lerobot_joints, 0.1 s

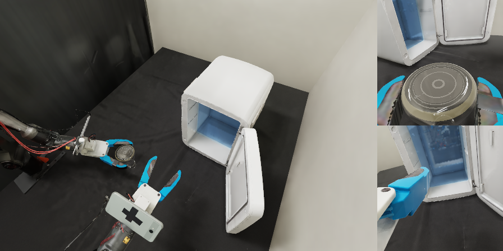R joints -3 52 -21 -2 -23 157, 377 -197 263, 97 24 -10, 21 -94 -27, 78. L joints 41 94 -20 19 -55 133, 329 7 131, 65 -72 -25, -75 -65 -8, 87. Camera 244 -437 874, 41 41 -82, 70 -71 0
{"right_j1.pos": -2.8, "right_j2.pos": 52.3, "right_j3.pos": -20.6, "right_j4.pos": -2.0, "right_j5.pos": -22.9, "right_j6.pos": 156.6, "right_grip.pos": 58, "left_j1.pos": 40.9, "left_j2.pos": 93.9, "left_j3.pos": -20.3, "left_j4.pos": 19.1, "left_j5.pos": -55.0, "left_j6.pos": 133.4, "left_grip.pos": 64}

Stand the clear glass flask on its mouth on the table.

{"right_j1.pos": -2.8, "right_j2.pos": 52.3, "right_j3.pos": -20.6, "right_j4.pos": -2.0, "right_j5.pos": -22.9, "right_j6.pos": 156.6, "right_grip.pos": 57, "left_j1.pos": 40.6, "left_j2.pos": 96.8, "left_j3.pos": -18.9, "left_j4.pos": 18.1, "left_j5.pos": -59.2, "left_j6.pos": 135.2, "left_grip.pos": 34}
